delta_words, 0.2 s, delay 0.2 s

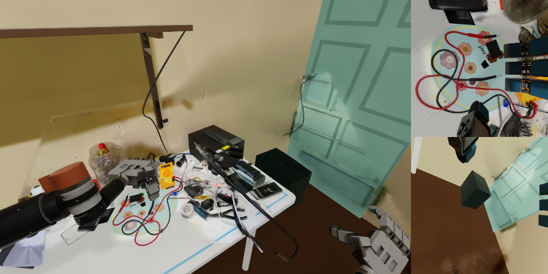R 517 664 440, -10 70 70, -99 -3 -10, 141, tips -102 -34 150, -164 -201 127, -135 -219 125, -105 -237 123. L -213 565 532, 3 99 -14, -41 14 90, 47, tips -100 62 138, -104 123 139, -77 139 137, -47 148 130. Base. Camera 655, 0 51 86, 100 1 0

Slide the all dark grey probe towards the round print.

R right 0 open 1t500500500r500500500 L right 5 down 12 near 13 cw 1 tipright 1 close 11t501505497i507488495m508487494r506488493 B500500500
